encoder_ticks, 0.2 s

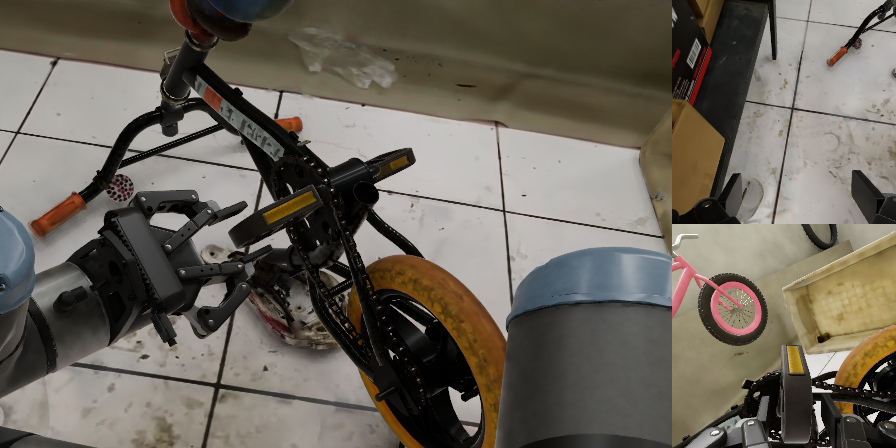R joints -21 -113 -79 -153 34 194, 489 -60 347, 57 -81 -14, -77 -47 -44, 45. L joints -46 -54 -110 -85 69 42, 381 382 424, 48 -3 -88, -3 -100 1, 87. Camera 4 -4 907, 65 -19 -74, -13 -98 14
1806,762,1145,310,2432,4254,45,1530,1431,791,1078,2836,2526,87

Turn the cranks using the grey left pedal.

1805,762,1144,311,2431,4254,5,1530,1431,791,1078,2836,2526,87
